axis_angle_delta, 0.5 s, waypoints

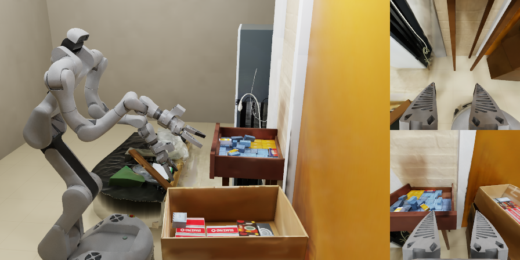R 660 -107 153, 86 -1 -51, -1 -100 0, 119. L 446 243 -227, 50 1 -87, 0 -100 -1, 119. Base. Camera 852 -1745 811, -13 93 -34, 99 14 0

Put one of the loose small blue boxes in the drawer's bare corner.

left position: 0.0 0.0 0.0; gripper: 11.8
base: 2.0 1.5 0.0
